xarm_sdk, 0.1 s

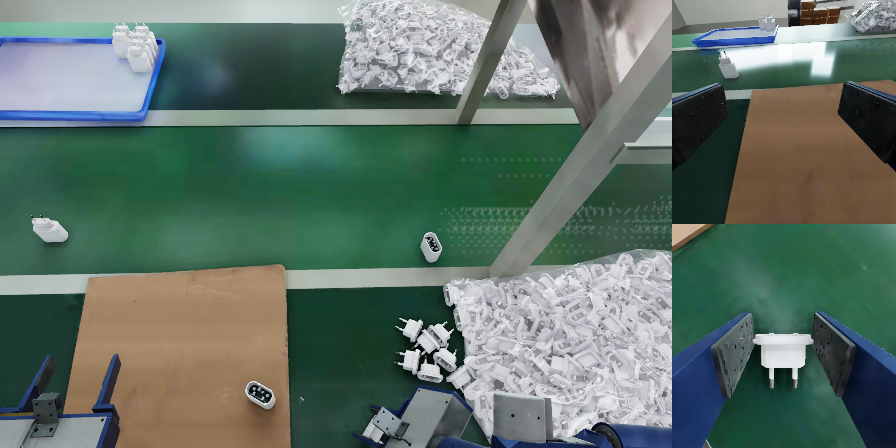R 310 -28 24, 31 43 -85, 80 -60 -1, 43. L 389 408 139, 93 2 -37, 1 -100 -4, 86. Camera 200 57 842, 52 -4 -85, -4 -100 3
right.set_servo_cartesian([309.6, -28.2, 23.8, -179.4, -31.8, 52.8])
right.set_gripper_position(427)
left.set_servo_cartesian([389.5, 407.6, 139.3, -173.3, -68.4, -5.8])
left.set_gripper_position(850)

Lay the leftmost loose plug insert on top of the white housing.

right.set_servo_cartesian([310.4, -27.4, 36.6, -179.5, -32.0, 52.8])
right.set_gripper_position(393)
left.set_servo_cartesian([389.5, 407.6, 139.3, -173.4, -68.4, -5.7])
